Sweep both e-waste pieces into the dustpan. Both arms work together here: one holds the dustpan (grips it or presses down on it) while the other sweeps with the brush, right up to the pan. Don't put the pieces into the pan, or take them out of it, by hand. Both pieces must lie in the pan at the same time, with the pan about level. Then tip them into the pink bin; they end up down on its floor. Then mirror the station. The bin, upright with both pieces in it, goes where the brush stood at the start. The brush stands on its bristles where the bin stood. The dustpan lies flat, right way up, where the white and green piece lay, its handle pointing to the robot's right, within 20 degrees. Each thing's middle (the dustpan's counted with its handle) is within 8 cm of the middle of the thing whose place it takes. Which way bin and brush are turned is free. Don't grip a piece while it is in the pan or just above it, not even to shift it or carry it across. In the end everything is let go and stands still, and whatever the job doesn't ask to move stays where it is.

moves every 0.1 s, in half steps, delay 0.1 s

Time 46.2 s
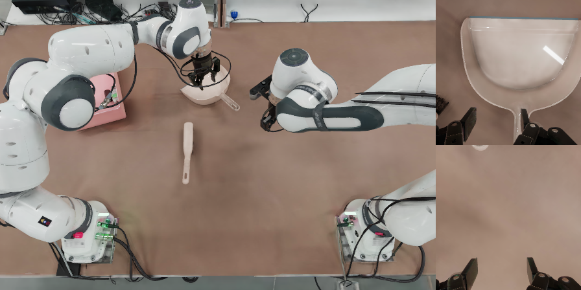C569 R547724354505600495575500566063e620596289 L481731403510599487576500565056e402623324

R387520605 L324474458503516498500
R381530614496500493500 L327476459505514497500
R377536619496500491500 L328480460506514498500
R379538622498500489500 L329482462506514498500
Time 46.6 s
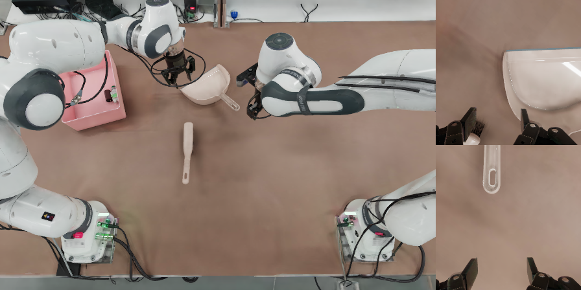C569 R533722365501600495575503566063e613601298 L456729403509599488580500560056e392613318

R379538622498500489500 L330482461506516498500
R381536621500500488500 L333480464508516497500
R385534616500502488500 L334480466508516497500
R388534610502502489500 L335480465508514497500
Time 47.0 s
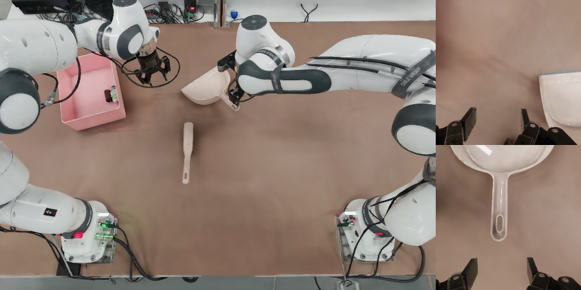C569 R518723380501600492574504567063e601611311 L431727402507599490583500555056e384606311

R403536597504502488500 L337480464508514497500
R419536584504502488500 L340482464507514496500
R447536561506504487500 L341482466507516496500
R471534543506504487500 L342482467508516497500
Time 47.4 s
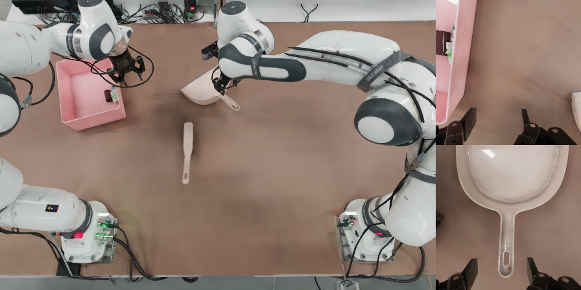C569 R504723392500600491573506568063e592624321 L406726402505600492586499550057e377602305

R488532529506504487500 L345482468508514497500
R498528518507504486500 L346484470509514496500
R501526516507504486500 L348484469509516496500
R503526512507504486500 L348484469509516496500
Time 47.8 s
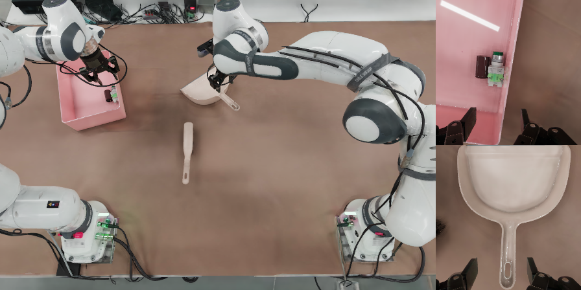C569 R501724394500600491573506568063e590629323 L381724401505600494589499545057e372600300

R503526512507504486500 L349484470508516497500
R504528514507504486500 L353484473508516497500
R504528514507504486500 L354484474509516496500
R506528513506504487500 L353484477509516496500
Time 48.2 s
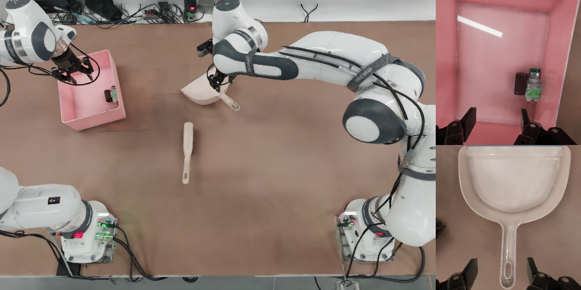C569 R501724394500600491573506568063e590629323 L356723400504600496592498540057e368599298

R506528513506504487500 L358484481509516496500
R505528511506504487500 L363484485509514496500
R505528511506504487500 L386486491509512496500
R505528511506504487500 L404490496507512496500
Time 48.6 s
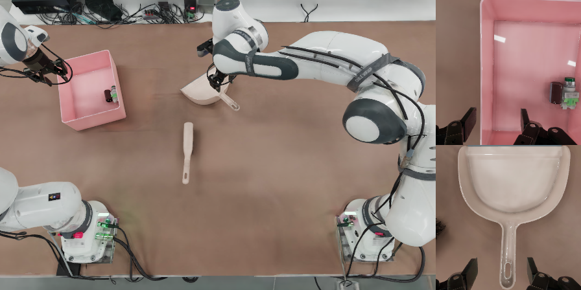C569 R501724395500600491573506568063e590629323 L332721397503600499594497535057e363599297

R505528511506504487500 L445498500505510497500
R505528511506504487500 L477504501504508495500
R500526512507504488500 L501508502501506494500
R495520511504504492500 L510508501501506494500
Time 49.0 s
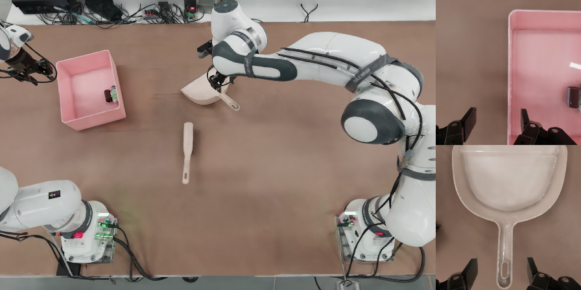C569 R502725395503600492574503567063e589630324 L321719397503600501595497532057e361599298

R494510509 L509506499501506494500
R497500507 L509504499501506494500
R500496507 L509502499501506494500
R502494506 L511502498501506494500
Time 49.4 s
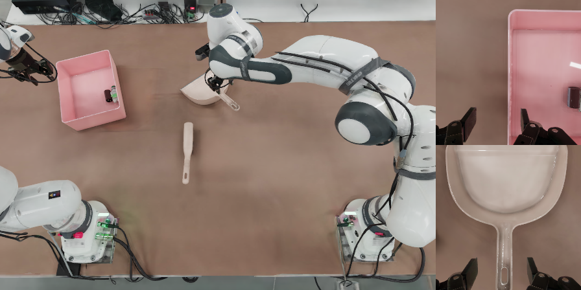C569 R501728395505600493574501567063e587633324 L321720397503600501595497532057e361599298

R502496503 L511502498501504494500
R502498503 L511504498501504494500
L511504498501504494500
L511504498501504494500
L511504498501504494500
L511504498501504494500
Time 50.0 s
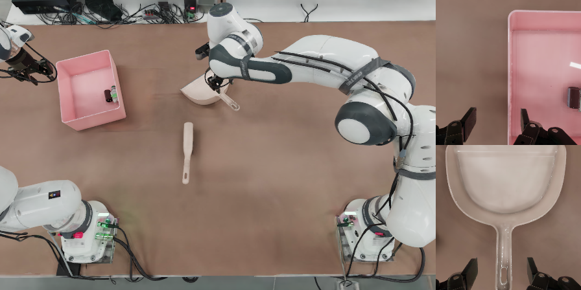C569 R501728396506600493575501567063e587633324 L321720397503600501595497532057e361600298

L509504496502504496500
L507502496
L504502495
L503502493
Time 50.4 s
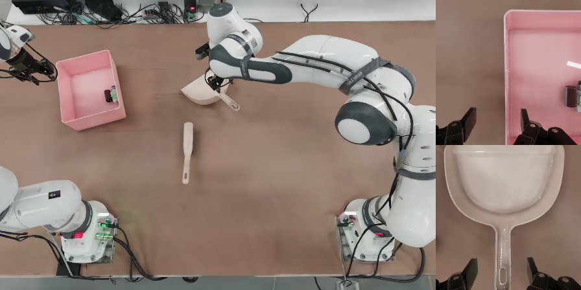C569 R502727396506600493575500566063e587633324 L322720398505600502595495531057e361600298

L503502493
L503502493
L503502493
L503502493
L501500494
L501500494
hold
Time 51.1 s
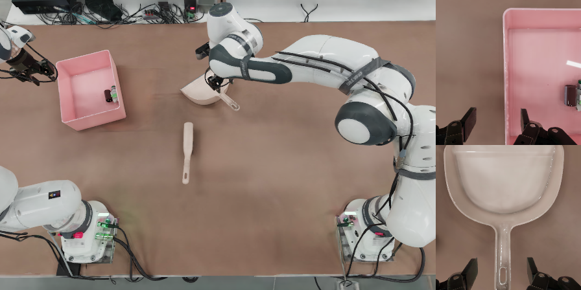C569 R502727396506600493575500566063e587633324 L323720397505600502595495530057e361600298

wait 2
R499528496500502500500 L502522499
R499556491500506500500 L503548498
R502586489500506500500 L505584497
R502606489 L509612499
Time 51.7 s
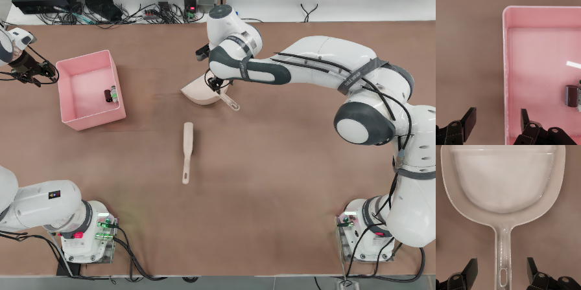C569 R502731396506600493576500565063e586634325 L323723397505600502595494530057e361600299

R505602489 L508620502
R506588491 L506618506
R506552494 L503598508
R505522497 L501578509
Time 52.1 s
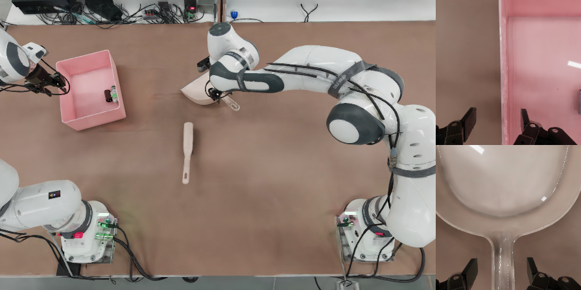C569 R502746394507599492577500564063e584639326 L324740396505600502595494530057e359604306

R503500498 L499546510
R503492498 L498520508
R505492497 L499504510
R507492496 L498496511
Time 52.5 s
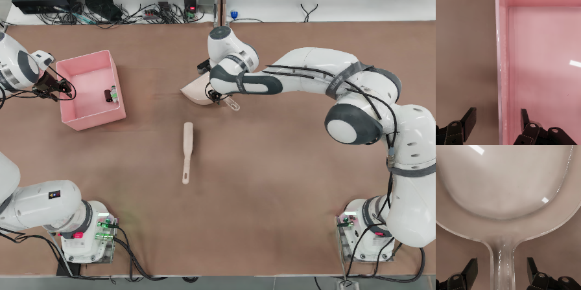C569 R501748395506600492577500564063e584640327 L325748395505600502595495530057e358607311

R508494494 L498496511
R508494494 L499496510
R508494494 L498496508
R508494494 L498496508
R508494494 L498496508
R507492493 L498496508
R507492493 L498496508
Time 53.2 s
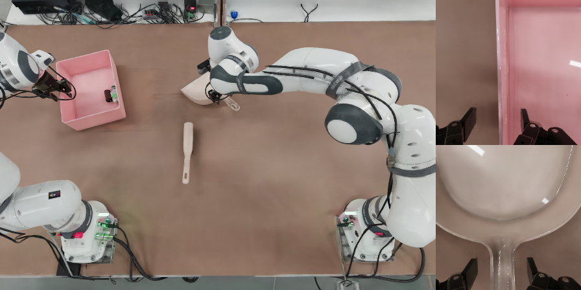C569 R501748395506600493577500564063e584639327 L325748396505600502595495530057e358607311

R506492494 L498498508
R505494497 L499498506
R503498498
hold
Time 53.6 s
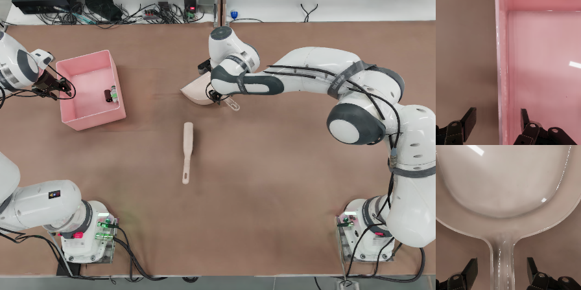C569 R502747394506600493577500564063e585638326 L324747397505600502595495530057e358607311

hold
hold
hold
R500498500500502500460 L500502500499500498460
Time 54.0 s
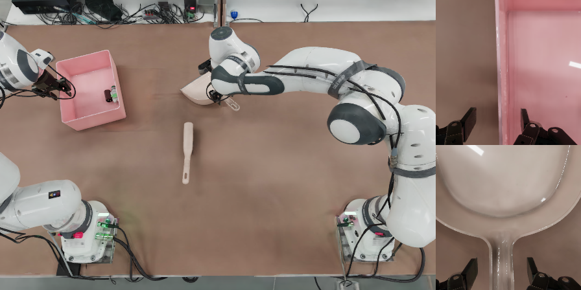C569 R502747394506600493577500564063e585638326 L324747397505600502595495530057e358607311

R500498500500502500460 L500502500499500498460
R500498500500502500460 L500502500497500499460
R499500498500500500460 L500502500497500499461
R499500498500500500469 L502502499497500499476
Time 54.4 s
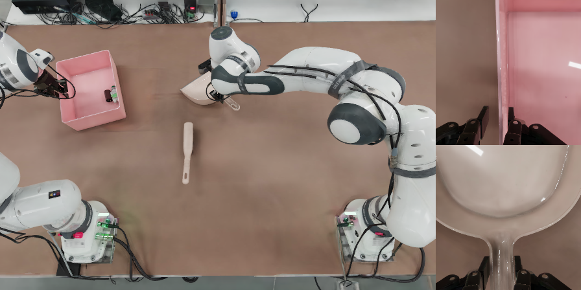C569 R502747394506600493577500564031e585638326 L324747397505600503595494530020e358607311

R500500500500500500471 L502504499497500499486
R500500500500500500471 L498504497
R500500500500500500471 L498504497
L498504497
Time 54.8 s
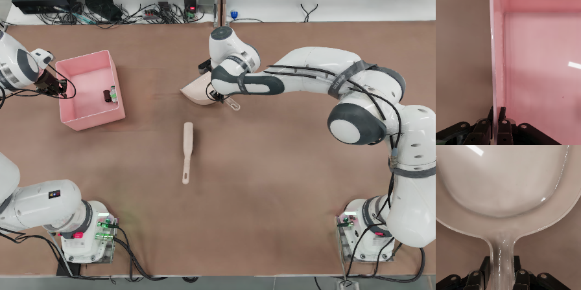C569 R502747394506600493577500564030e585638326 L325747397505600503595494530004e358607311

L498504497
L498504497
L498504497
L498504497
L498504497
L498504497
L498504497
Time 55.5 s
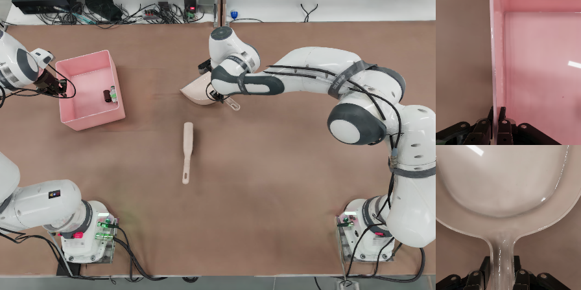C569 R502747394506600493577500564030e585637326 L325747397506600502595494530004e358607312

L498504497
R510482501500496500490 L498504497
R518464502500492500490 L498504497
R554452510500478500490 L498472497501500497497
R585444516498464501490 L498440497503500493497
